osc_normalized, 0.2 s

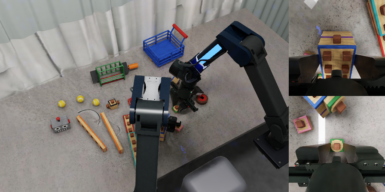R 353 -106 15, 0 27 -96, 100 2 0, 31. L 299 24 56, 17 -18 -97, 71 71 -1, 63. Camera -169 354 1037, 51 -29 -81, -51 -86 -1

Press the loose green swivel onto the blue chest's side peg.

[0.000, 0.000, 0.000, 0.000, 0.000, 0.000, 1.00, 0.026, -0.015, 0.121, -0.032, 0.036, 0.050, 0.46]
